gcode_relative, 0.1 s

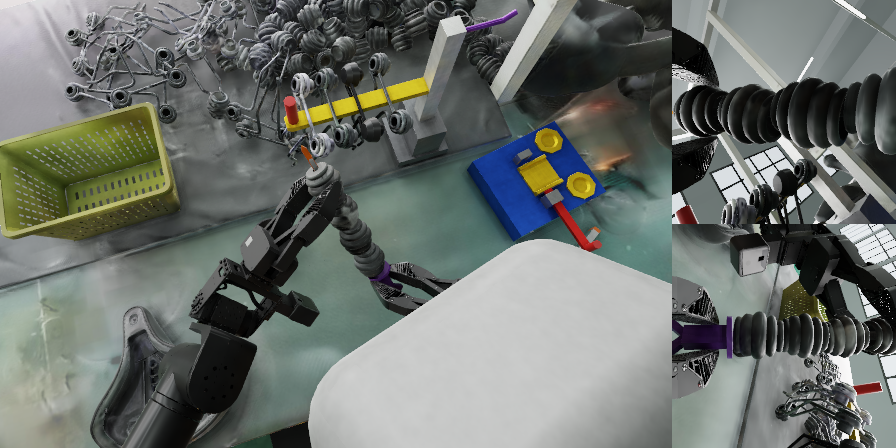R 253 -51 152, 66 67 -35, 61 -74 -27, 23. L 386 -3 304, 49 -81 33, 72 17 -68, 49. Camera 152 58 894, 27 -9 -96, -30 -95 0

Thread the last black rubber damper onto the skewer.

T1 G91 G1 X0.0 Y0.0 Z0.0 A0.0 B0.0 C0.0 S0.0
T2 G91 G1 X0.0 Y0.0 Z0.0 A0.0 B0.0 C0.0 S8.2
